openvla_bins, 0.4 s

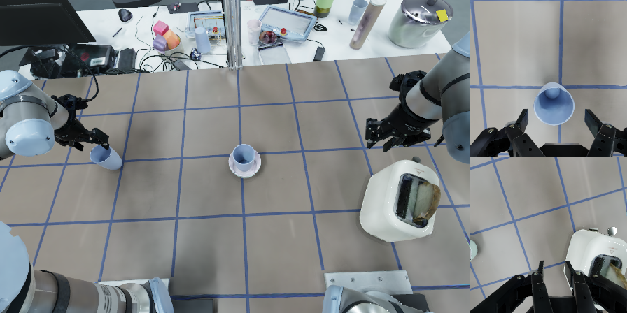R 382 -31 583, 6 41 91, 97 20 -16, 38. L -487 -29 765, 5 42 91, 100 -6 -3, 88. Camera 799, -5 -41 -91

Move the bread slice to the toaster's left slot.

181 182 92 130 138 150 110 128 128 128 128 128 128 255
